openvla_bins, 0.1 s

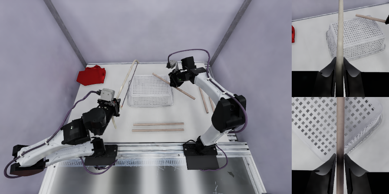R 176 -89 855, -48 1 88, 68 -62 38, 14. L -139 14 626, 28 -73 63, 96 23 -16, 10. Camera 860, -2 -51 -86

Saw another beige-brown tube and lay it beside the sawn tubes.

116 129 127 128 123 120 0 128 128 128 128 128 128 0
